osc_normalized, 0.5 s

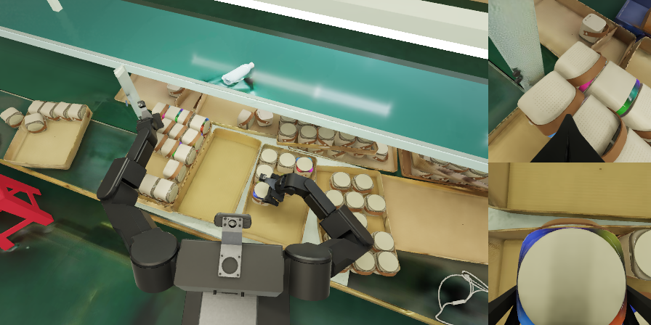R 377 -111 159, 11 54 -84, 98 -22 -1, 83. L 676 432 246, 75 17 -64, 34 -93 15, 0. Camera -130 -40 1279, 50 3 -86, 6 -100 0

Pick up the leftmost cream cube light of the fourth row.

[0.003, -0.012, 0.000, -0.012, 0.002, 0.000, 0.14, 0.064, 0.053, -0.014, -0.010, 0.013, 0.090, 1.00]
